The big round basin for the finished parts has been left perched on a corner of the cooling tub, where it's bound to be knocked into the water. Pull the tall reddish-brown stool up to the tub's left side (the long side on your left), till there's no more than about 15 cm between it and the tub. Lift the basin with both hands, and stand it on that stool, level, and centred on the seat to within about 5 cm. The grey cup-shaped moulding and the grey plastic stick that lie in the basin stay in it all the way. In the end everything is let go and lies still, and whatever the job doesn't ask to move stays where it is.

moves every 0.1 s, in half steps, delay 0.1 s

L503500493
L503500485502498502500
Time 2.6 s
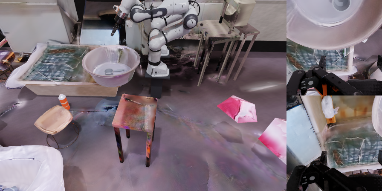C544 R448665725451587503487496401088e595623691 L435664604451587505491501400088e587623599

L509500465505496503500
L514500452507496505500
L519502430510494506500
L521502418512492508500
L524502398514490509500
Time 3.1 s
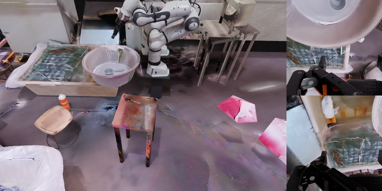C544 R448665725451587503487496401088e595623691 L438664592448585509496507400088e590627600

L528502387517490511500
L530502377519490512500
L531500374519490512500
L529500375519488510500
L529500373519488510500
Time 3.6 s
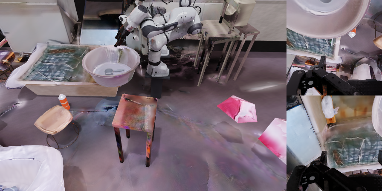C544 R448665725451587503487496401088e595623691 L445664562438577516505524403088e594632601

L529502371519488510500
L529502375519490510500
L535504382521490512500
L540506385521488512500
L554512392521488514500
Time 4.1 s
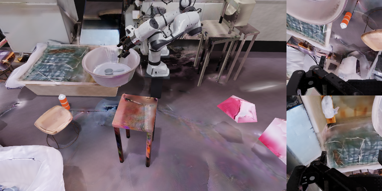C544 R448665725451587503487496401088e595623691 L454664530428567521513542410088e593632594

L561516398523486513500
L571520406523486513500
L578522411524486515500
L588528419526486517500
L596530423526484517500
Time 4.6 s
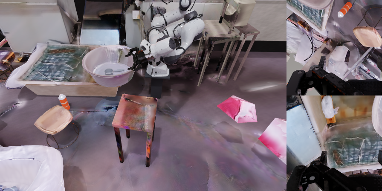C544 R448665725451587503487496401088e595623691 L472670505418553522519562424088e595638589

L598532425526484517500
L598530423526484517500
L598532423528484516500
L595532421528484516500
L593530422526484515500
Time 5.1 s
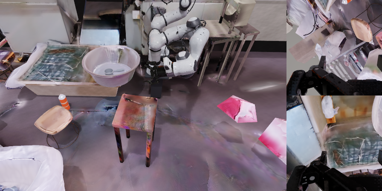C544 R448665725451587503487496401088e595623691 L498679485408534519519581445088e599650586

L597530421526484515500
L594534424526484517500
L589540423526484517500
L576552426526484517500
L565560426526484517500
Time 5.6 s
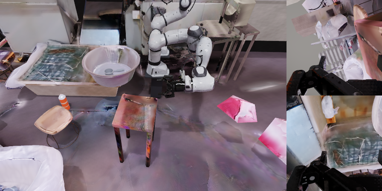C544 R448665725451587503487496401088e595623691 L522689465402518509514594470088e599662578

L550570431526484515500
L543578437524486515500
L527574447521488514500
L518572453519488512500e477530460
L509560465514490507500e480512467
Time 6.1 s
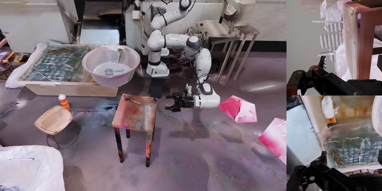C544 R448665725451587503487496401088e595623691 L533708450400504498504600493088e596676568

L508548472509492504500
L504528483507496503500
L503522487505496505500
L501508494e493494489
L503500497e494486491
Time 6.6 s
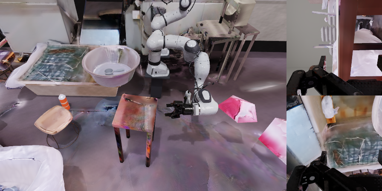C544 R448665725451587503487496401088e595623691 L534718444400500493500600500088e593679563

hold
hold
hold
hold
hold
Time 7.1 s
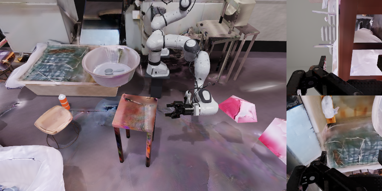C544 R448665725451587503487496401088e595623691 L534717444400500493500600500088e593678562

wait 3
L487500499
L477500497
L449498493
L430498489500502498500e488478482
L420498491e485474481
L424498490
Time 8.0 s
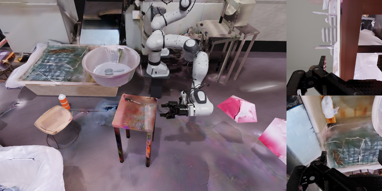C544 R448665725451587503487496401088e595623691 L523717443400500494500600500088e591677561

L438500495
L447502500
L465500498500500500460
L477498497500500500460
L493500497500498500460e495488495
